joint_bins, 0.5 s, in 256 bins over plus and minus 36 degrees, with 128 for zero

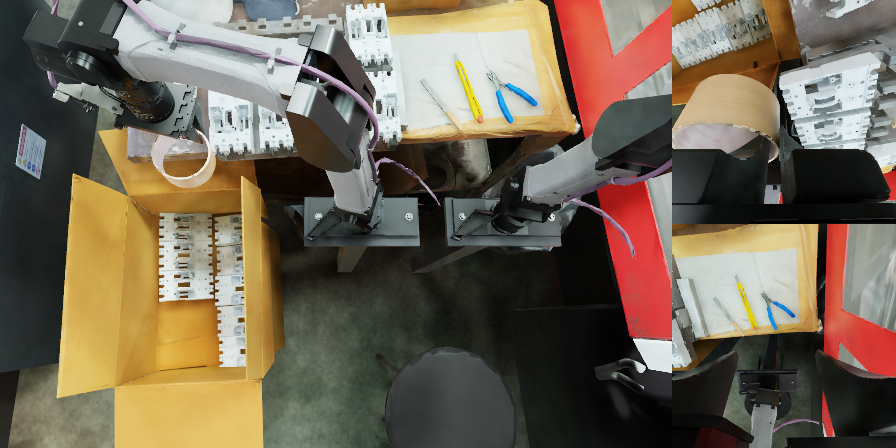R joints -11 86 111 -88 -5 -10, 274 -187 306, 46 0 -89, 0 -100 0, 87. L joints 73 100 97 -82 1 -4, 94 425 177, 5 7 -100, 97 -23 3, 9. Camera -187 218 795, 22 -3 -98, -1 -100 3

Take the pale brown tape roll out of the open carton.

128 128 128 128 128 128 255 95 138 140 123 129 65 0
